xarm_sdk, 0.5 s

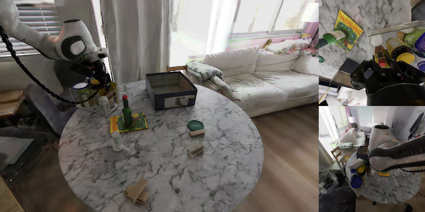R 694 185 160, 25 -3 -97, 2 100 -3, 46. Camera 217 -514 573, 67 47 -57, 57 -82 1
arm.set_servo_cartesian([694.1, 184.6, 159.8, -178.3, 14.3, 179.4])
arm.set_gripper_position(444)

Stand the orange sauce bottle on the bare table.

arm.set_servo_cartesian([702.3, 188.5, 152.5, -179.7, 14.7, 179.5])
arm.set_gripper_position(3)
